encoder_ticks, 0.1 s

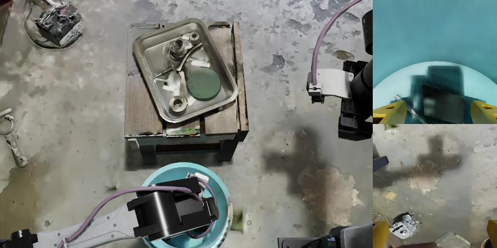R joints -3 93 81 -78 1 -81, 285 -329 493, -1 -1 -100, 98 -21 -1, 91. L joints -73 170 68 32 -24 -46, 173 -23 47, 49 -19 -85, -39 -92 -2, 55. Camera 16 -4 1201, 32 0 -95, -1 -100 0
2009,3108,2966,1158,2057,1121,91,1216,3984,2824,2416,1778,1526,55

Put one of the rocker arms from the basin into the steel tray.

2009,3108,2966,1158,2057,1121,91,1212,4001,2841,2419,1778,1523,55
